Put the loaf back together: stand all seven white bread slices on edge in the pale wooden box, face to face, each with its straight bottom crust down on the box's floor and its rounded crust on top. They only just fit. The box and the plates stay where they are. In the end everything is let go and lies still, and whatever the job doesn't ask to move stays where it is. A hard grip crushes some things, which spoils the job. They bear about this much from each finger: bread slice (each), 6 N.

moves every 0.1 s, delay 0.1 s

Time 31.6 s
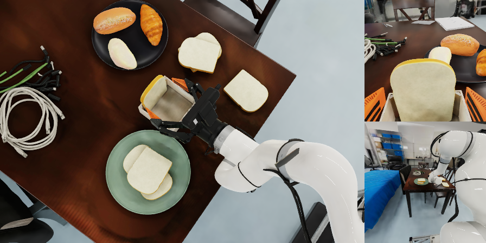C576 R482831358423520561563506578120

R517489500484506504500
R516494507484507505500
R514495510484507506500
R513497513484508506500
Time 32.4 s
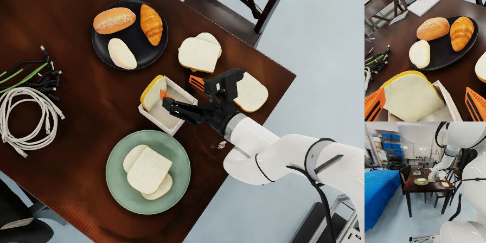C576 R494826365432538562572549549120

R513499514485509506500
R514500513485509506500
R515502512485510505500
R515502511485510505500
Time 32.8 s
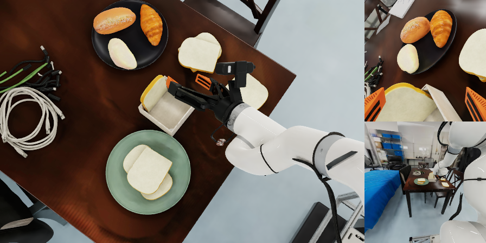C576 R499827370437546562572564526120

R516501510485510505500
R516501509485511504500
R515501508486511504500
R515500507486511505500
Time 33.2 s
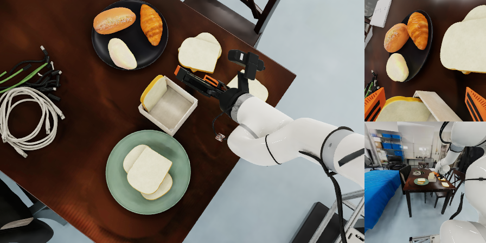C576 R506828374443556560569572499120

R517501506486511504500
R517500505486512504500
R517500504486512504500
R517500503486512504500
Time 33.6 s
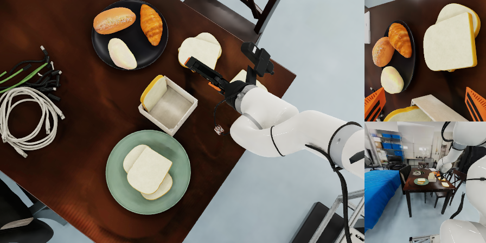C576 R513829376449564557561574472120

R517499502487512504500
R517499501487513503500
R517501500487513503500
R516500500487514504500
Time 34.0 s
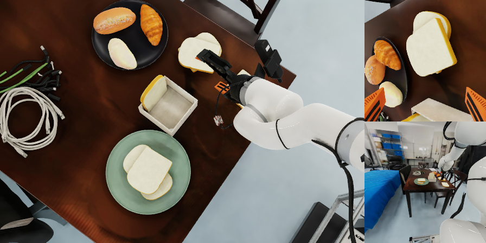C576 R520830377455573552549569447120

R517502499487514503500
R517502498488514503500
R517504497488514503500
R517505496488514502500
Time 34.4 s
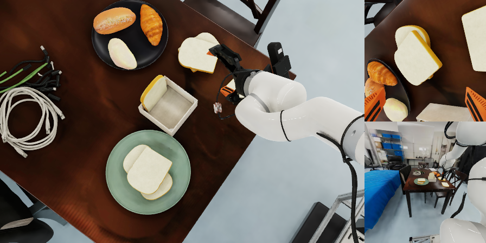C576 R528832376463580546530558424120

R516505496488514502500
R516507494489514501500
R517508494489515501500
R516508492489515501500
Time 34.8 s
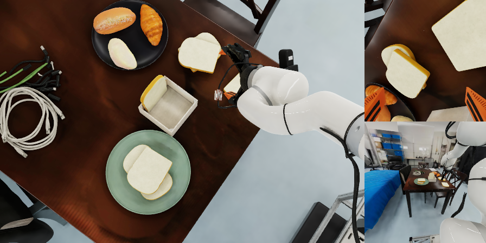C576 R534834375469586541512546412120

R516507492489515501500
R517507491489515500500
R517507490488517500500
R516506489489516500500
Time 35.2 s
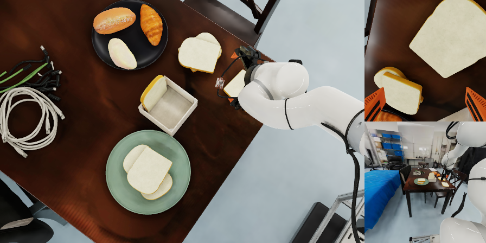C576 R540837372476592533490531405120

R516505489490516500500
R516504488490516499500
R515504487490516499500
R515505489490516499500
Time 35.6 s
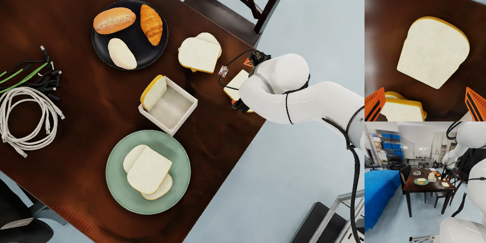C576 R547839367483596524467517407120

R515506489490516499500
R509503494494509499500
R507503495495508499500
R509505494494511499500
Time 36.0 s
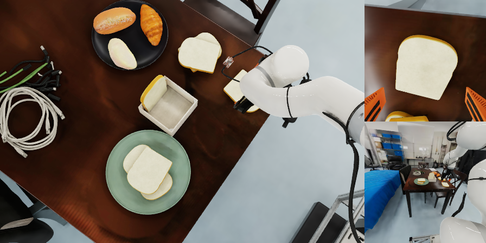C576 R552841364488598516450508414120

R509505494495510499500
R506504496496508499500
R505504497496506499500
R505504498496505499500
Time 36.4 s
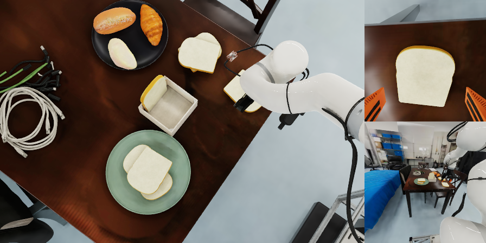C576 R555842363491599511439503421120

R505504498496505499500
R504504498496506499500
R504504497497506499500
R503502497498503500500
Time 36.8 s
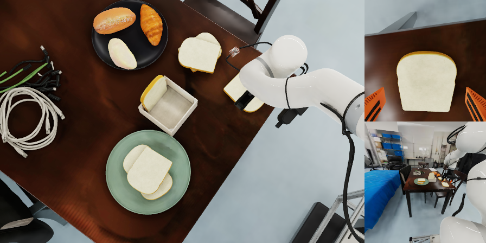C576 R556844363493599507433501426120

R502501497
R501501497
R501500497
R501500497
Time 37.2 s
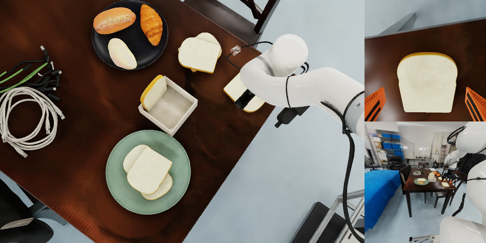C576 R557844363493600507431500427120

hold
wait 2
R499512499500500500493
R497524500500500500493
R497526501500500500495
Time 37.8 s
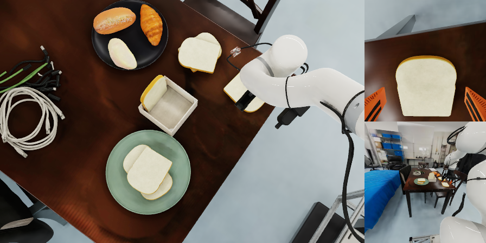C576 R557847362493600506431499427116

R497520501
R497512502
R497508501
R497504502501500500481
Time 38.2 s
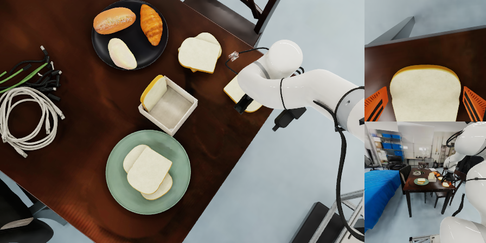C576 R557854362494600505431499427114

R497502502501500500481
R497500502501500501488
R497499503
R498500503
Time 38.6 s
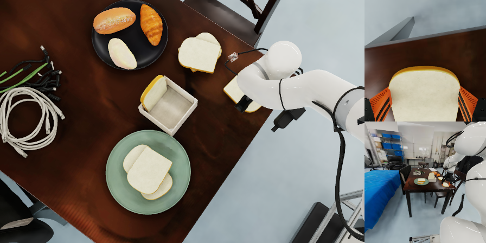C576 R557855362494600505431499427097

R499500502
hold
R500494500
R500487500
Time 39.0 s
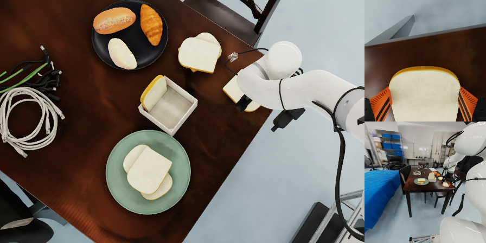C576 R557854362493600506431499427096

R500476500
R500468499
R500477500
R500492499
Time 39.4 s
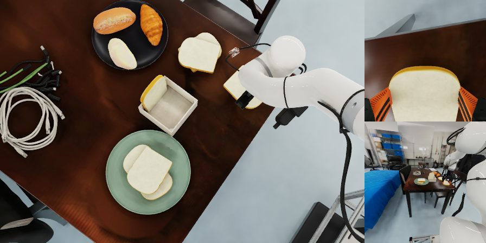C576 R556846363493600506431500427096

R502500497
R502500497
R502500497
R502500497
R501500498
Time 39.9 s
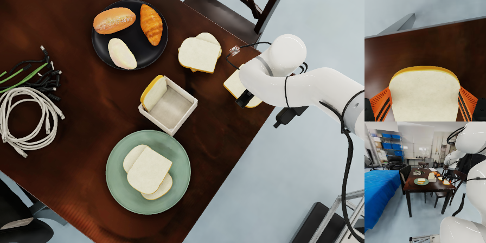C576 R556845363493600506431500427096

hold
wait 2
R498496502502496500500
R496491505504492500500
R493488509508487501500
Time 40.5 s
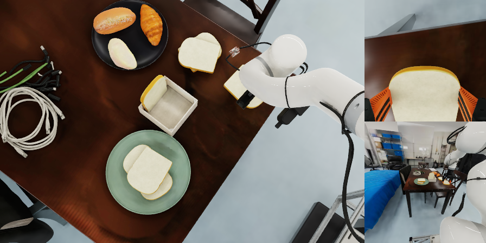C576 R556844362493600507434500425096

R490487512510485502500
R490488511510484502500
R489490512510483501500
R489493511510484501500
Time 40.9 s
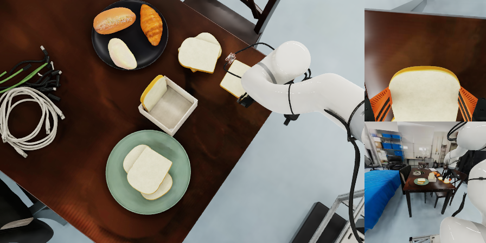C576 R553839366489598517452510413096

R489494510509485501500
R490494510510484501500
R488494511511484501500
R488495509510485500500
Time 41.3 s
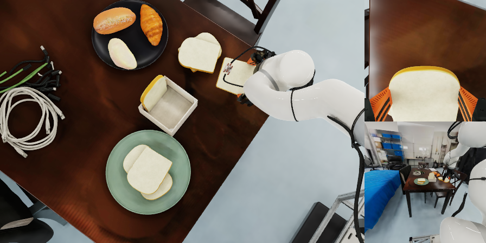C576 R549836371482595527474522406096

R488494508510485500500
R487492508510484500500
R487491507511484500500
R486490507511485500500
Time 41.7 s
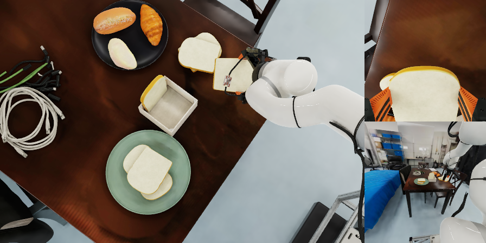C576 R545834374476590535496535407096

R486490506511485500500
R485489506512485499500
R485489505512486499500
R484488504512486499500
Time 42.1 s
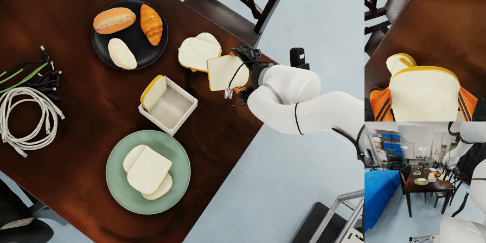C576 R539830376468585543517550415096

R485488504512486499500
R484489503512486498500
R484489503513487498500
R483489501513487498500
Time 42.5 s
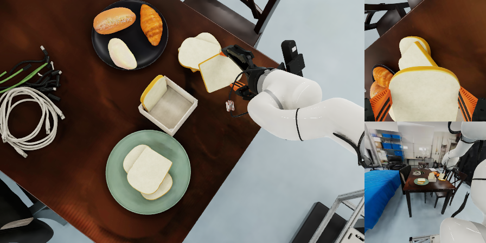C576 R532825377460576551537564433096

R483490500513487497500
R482490500513487497500
R482491499513488497500
R481490498514488497500
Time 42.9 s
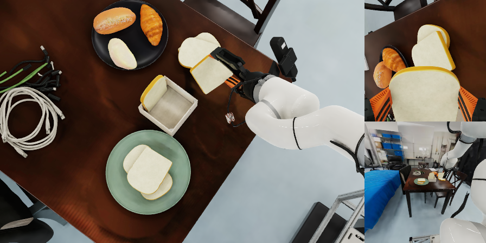C576 R527822377455570556550571451096

R481490497514488496500
R481490496514488496500
R480490496514489496500
R480490495514489496500
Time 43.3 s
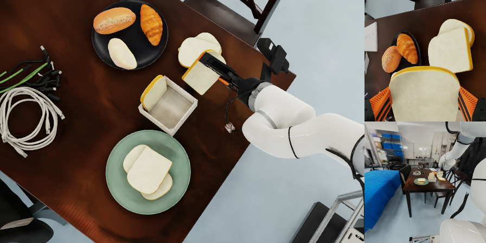C576 R519818376449561560562575476096

R479489495515489496500
R479489495515490496500
R478489494514490496500
R479489493515490495500
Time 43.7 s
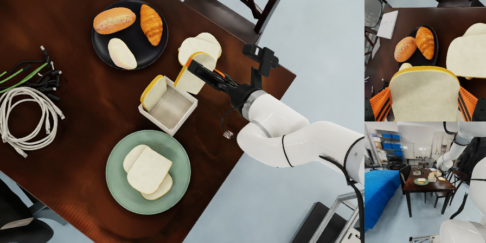C576 R511813374443552564568573502096

R479489493515491495500
R478491492515491495500
R478491491515491495500
R479493490515491495500
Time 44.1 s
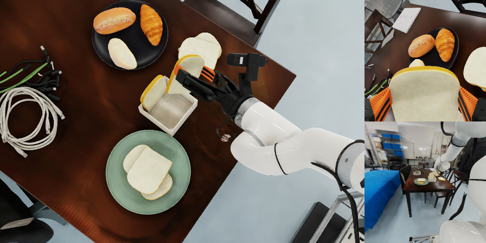C576 R503809370438543566572564527096

R479494489516491494500
R480497487515491494500
R481498487515492495500
R482501486515492494500
